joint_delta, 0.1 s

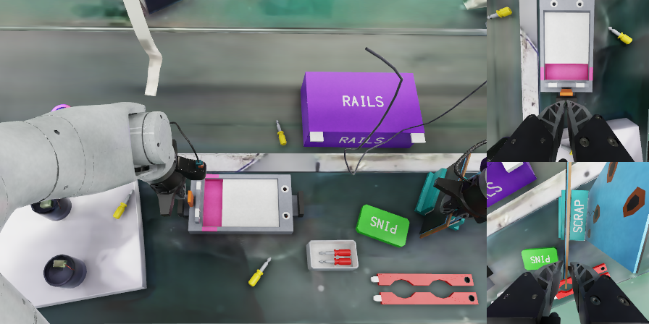R joints -108 63 60 -112 166 41 -3, 290 -423 130, 0 0 -100, -45 -89 0, 15. L joints 118 81 -103 -118 -92 9 -32, 336 126 114, 0 -14 -99, -100 -1 0, 0. Camera 96 -2 859, 38 0 -92, 1 -100 1

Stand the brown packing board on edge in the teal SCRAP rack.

R504503501508501511501497
